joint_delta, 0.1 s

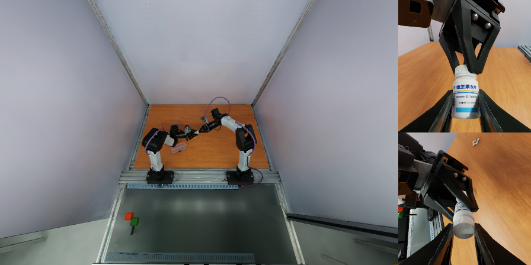R joints 25 114 85 -42 -56 -10, 329 -3 148, -18 83 -52, 61 -32 -72, 23. L joints -20 111 36 66 57 7, 323 33 129, 20 -97 -10, -98 -21 2, 27. Camera -162 6 967, 50 0 -86, 0 -100 0

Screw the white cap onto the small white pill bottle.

R500494493507497126477 L495501500501497501473
